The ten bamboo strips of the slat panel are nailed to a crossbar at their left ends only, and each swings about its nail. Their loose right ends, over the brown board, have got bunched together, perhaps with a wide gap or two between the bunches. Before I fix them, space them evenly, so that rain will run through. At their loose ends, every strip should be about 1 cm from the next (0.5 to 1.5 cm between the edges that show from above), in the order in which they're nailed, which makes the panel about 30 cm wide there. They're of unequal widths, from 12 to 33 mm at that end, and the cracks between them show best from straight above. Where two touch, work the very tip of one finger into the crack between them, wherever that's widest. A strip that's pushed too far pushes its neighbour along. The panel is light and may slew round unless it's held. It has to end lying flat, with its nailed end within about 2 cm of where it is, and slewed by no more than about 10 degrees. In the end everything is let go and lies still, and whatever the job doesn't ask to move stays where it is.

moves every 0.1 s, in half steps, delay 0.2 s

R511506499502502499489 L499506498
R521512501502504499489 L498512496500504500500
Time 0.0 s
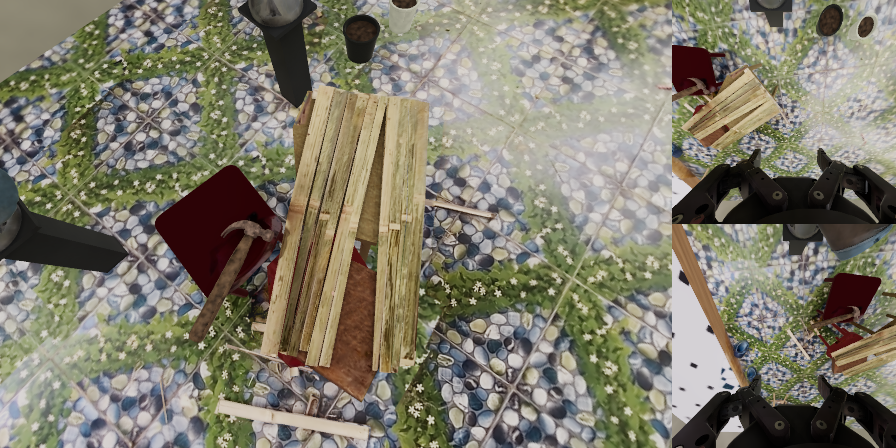C574 R355546214534588466569501572088 L531548395535588467570499572088

R531516500503506501489 L497518495
R536520500504506500490 L495520494500508500500
R538520501504506500484 L495520494500508500500
R540522500504508500489 L494522492500508500500
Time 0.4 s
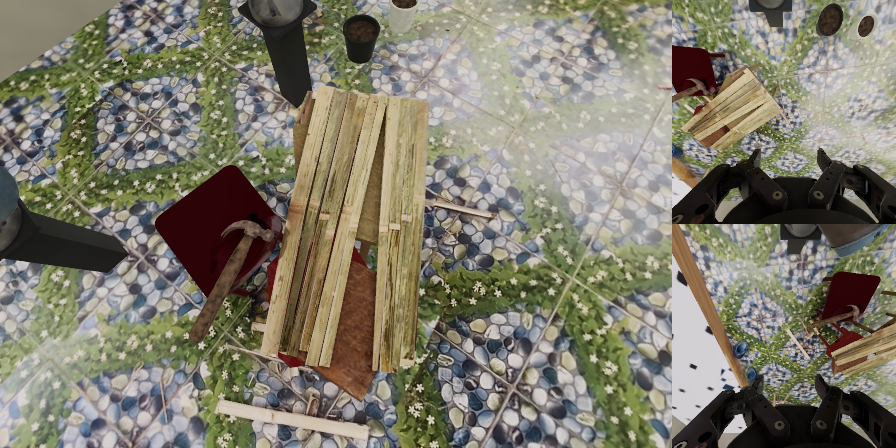C574 R357547214534588466570501572079 L531549395535588467570499571088

R543522501504508500489 L494522492500508500500
R545524500504508500489 L496524491500508500500
R545524500504508500495 L496524491500508500500
R545524500504508500500 L496524491500508500500
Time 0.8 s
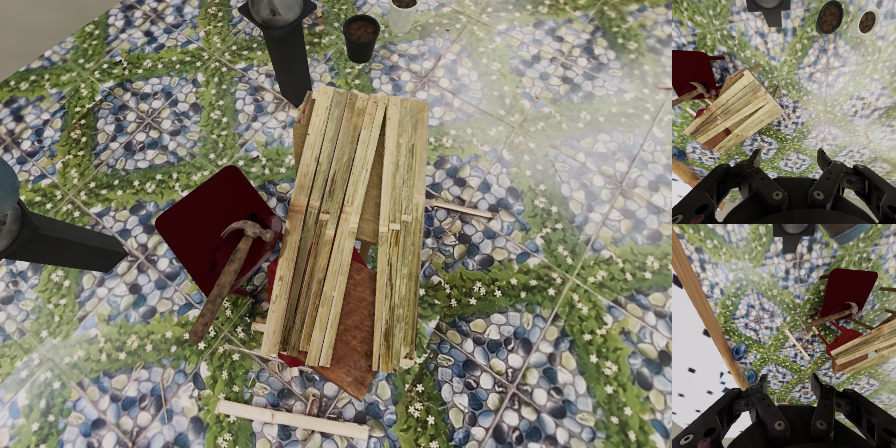C574 R362549214533588467572499569068 L531552394534588465573499569088

R545524500504508500500 L495524494500508500500
R538522501504506500500 L495520494500508500500
R538522501504506500489 L495520494500508500500
R538522501504506500489 L497522493500508500500
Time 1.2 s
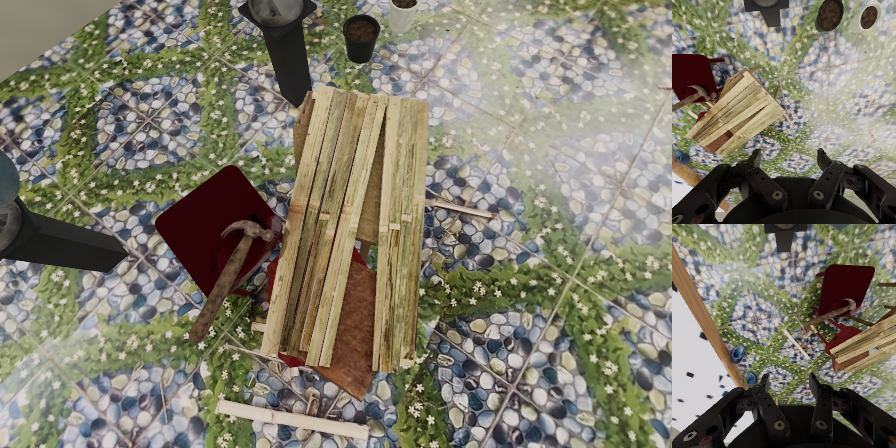C574 R367552214532589467574498567065 L530555393532588464575499566088

R540522500504508500489 L497522493500508500500
R542522500504508500490 L497524493500508500500
R545524500504508500500 L497524493500508500500
R545524500504508500500 L496524491500508500500
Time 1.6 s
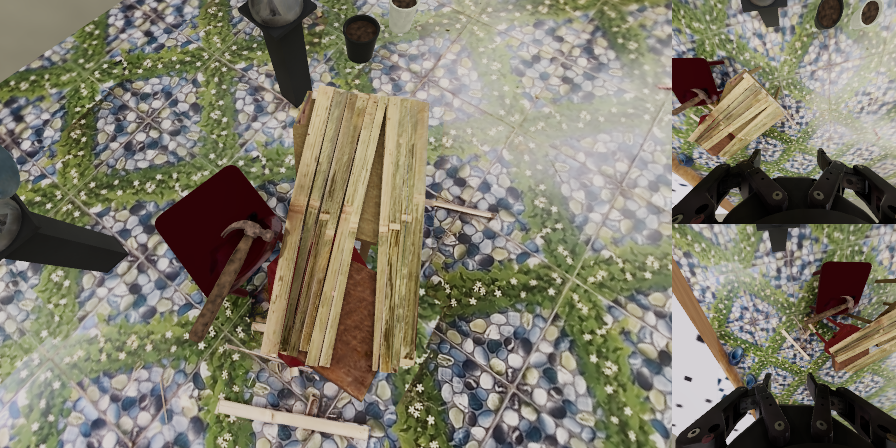C574 R372555214531590468576497565057 L529557392531588463577499564088

R545524500504508500500 L496526491500508500500
R538520501504508500500 L495522494500506500500
R538520501504508500489 L495522494500506500500
R540520500504508498489 L495522494500508500500
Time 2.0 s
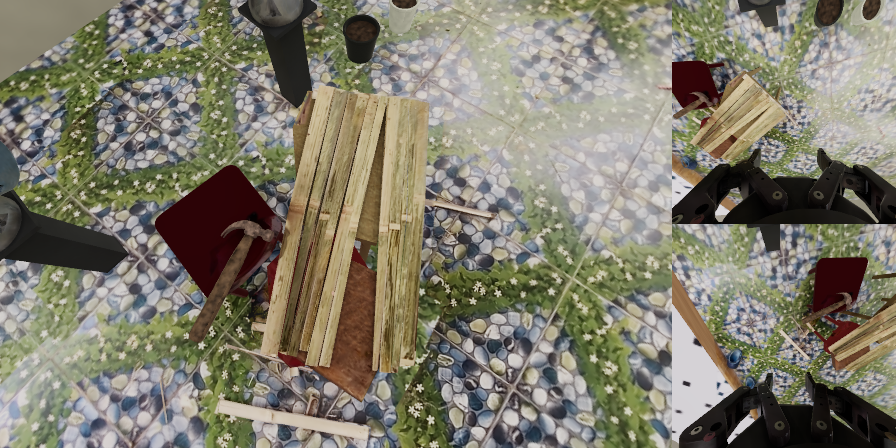C574 R377557214530590469578496562054 L529560391530588462579499561088

R542520500504508498489 L495524494500508500500
R544520499504508498490 L496524491500508500500
R545520500504508500495 L496524491500508500500
R545520500504508500500 L496524491500508500500
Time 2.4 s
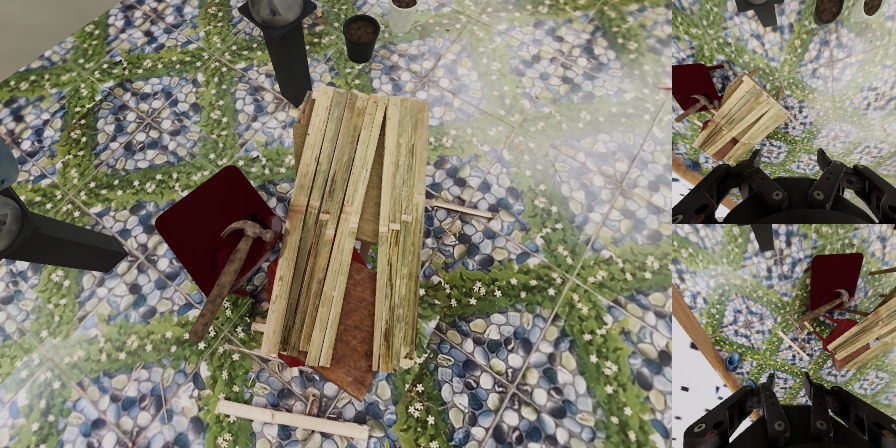C574 R382560214529591470580494559046 L528563390529588462581499559088

R545520500504508500500 L496526491500508500500
R540518500503506501500 L497522493500508500500
R540518500502506499489 L497522493500508500500
R540518500502506499489 L497522493500508500500
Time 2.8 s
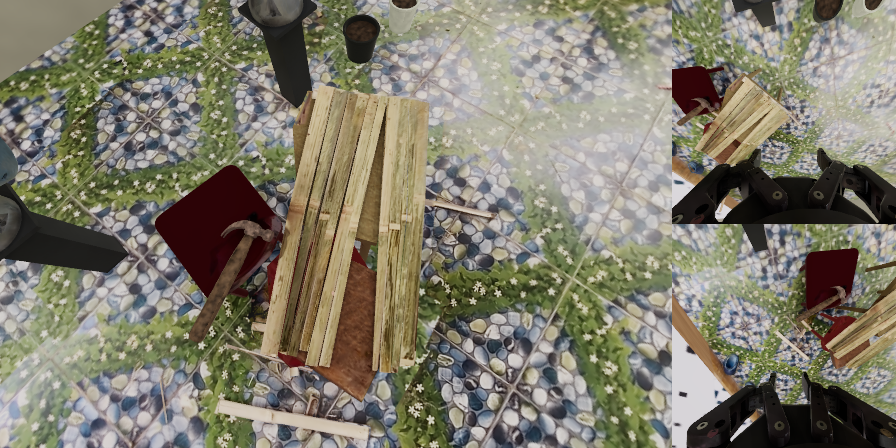C574 R387563214528592471582493557044 L528566389527588461583499556088

R542518500504508498489 L497524493500508500500
R542520500504508500490 L495524494500508500500
R545520500504508500495 L495526494500508500500
R545520500504508500500 L494526492500508500500
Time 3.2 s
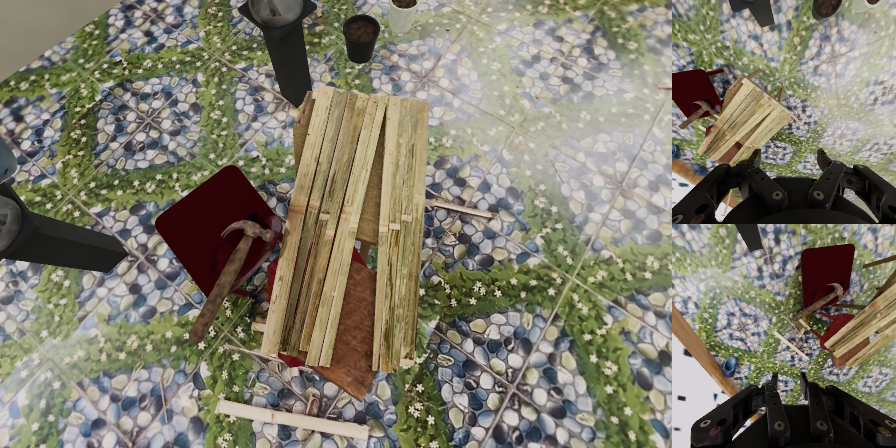C574 R391565215527592471584492554035 L527568389526588460585499553088

R547520500504508500500 L496526491500508500500
R540518500504506498500 L497522493500506500500
R540518500504506498489 L497522493500506500500
R540518500504506498489 L497522493500506500500
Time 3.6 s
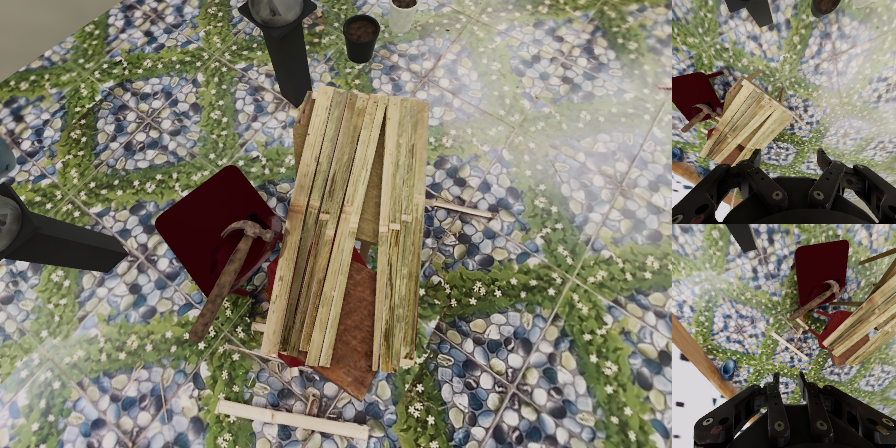C574 R397568215526592472585491551033 L527571388525588459586499550088

R542518500504508500489 L497524493500508500500
R544520499504508500490 L496524491500508500500
R544520499504508500495 L494524492500508500500
R545522500504508500500 L494526492500508500500
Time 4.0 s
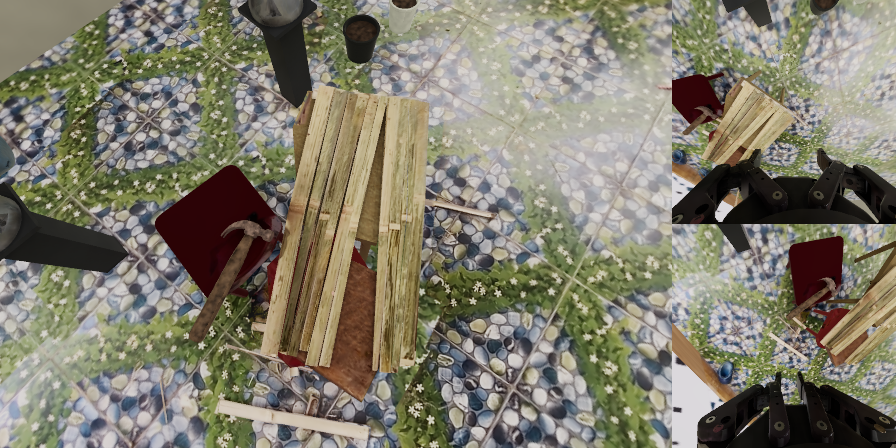C574 R401571215526593473587490549025 L526574387524588458588499548088

R545522500504508500500 L494526492500508500500
R540518500502508499500 L497522493500508500500
R540518500502508499489 L497522493500508500500
R542518500504508498489 L497522493500508500500
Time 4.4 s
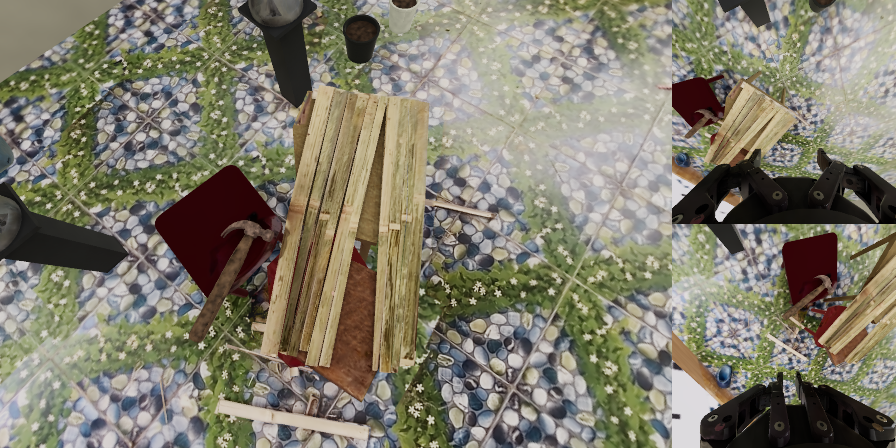C574 R406573215525593474588489545022 L525576386522588457589499545088

R542518500504508500489 L497524493500508500500
R544520499504508500490 L495524494500508500500
R545520500504508500495 L495526494501508502500
R547522500504508500500 L495526494501508502500
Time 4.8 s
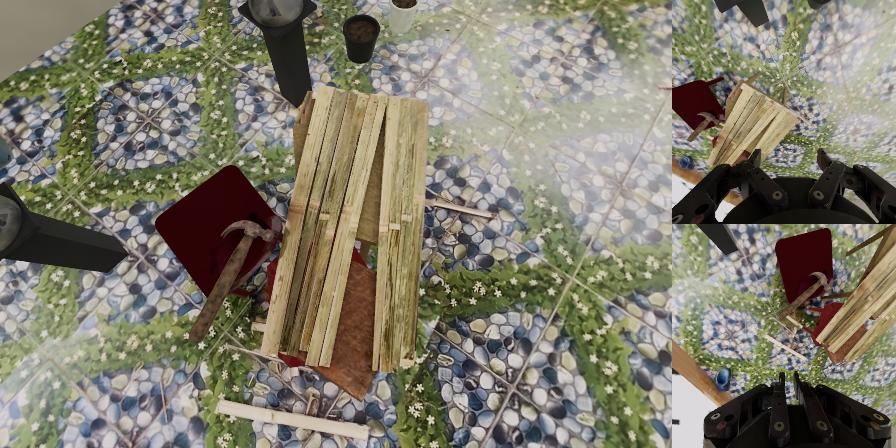C574 R411576215524594475590488542014 L525579385521588456591499542088

R547522500504508500500 L496526491500508500500
R540518500504506498500 L497522493500506500500
R540518500504506498488 L497522493500506500500
R540518500504506498488 L497522493500508500500
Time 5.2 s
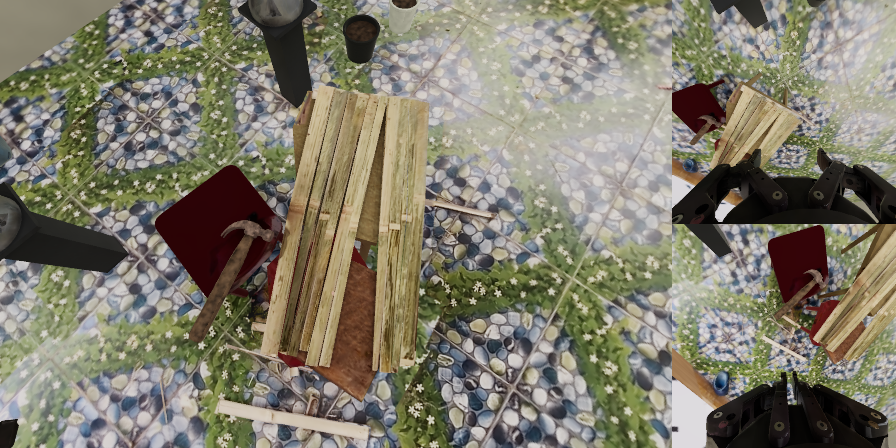C574 R416578215523594476591488539011 L524582384519588456592499539088

R542520500504506500488 L494524492500508500500
R545520500504508500490 L494524492500508500500
R545522500504508500495 L494524492500508500500
R547522500504508500500 L494524492500508500500
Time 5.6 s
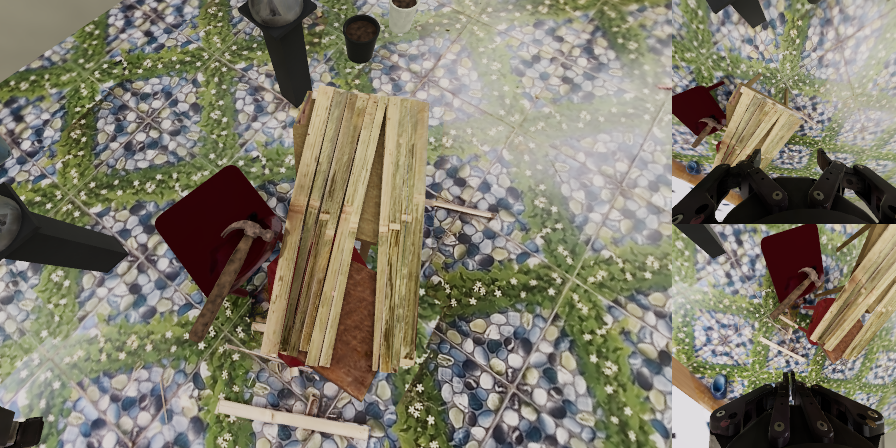C574 R421581215523595477592487536003 L524584383518588455593499536088

R547522500504508500500 L496526491500508500500
R540518500502506499500 L497522493500508500500
R540518500502506499500 L497522493500508500500
R540518500504508498500 L497522493500508500500
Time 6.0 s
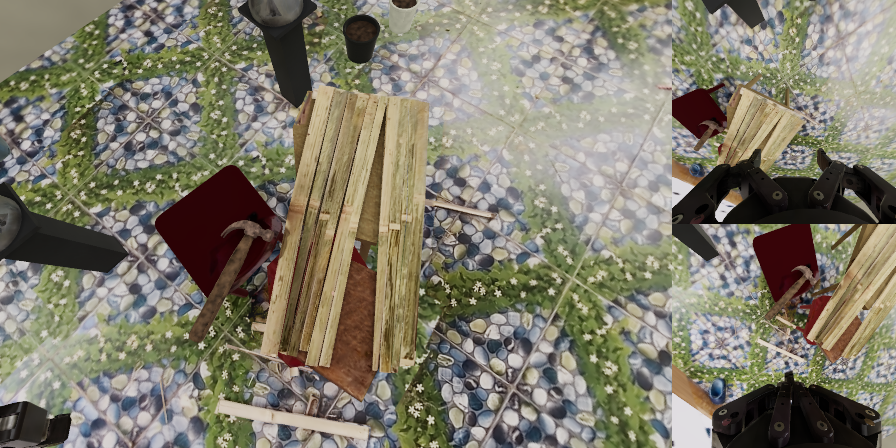C574 R426584215522595478593486533000 L523587382516588455594499533088

R543520501504508500500 L495524494500508500500
R545520500504508500500 L495524494500508500500
R547522500504508500500 L495526494500508500500
R545522500504508500500 L495526494500508500500
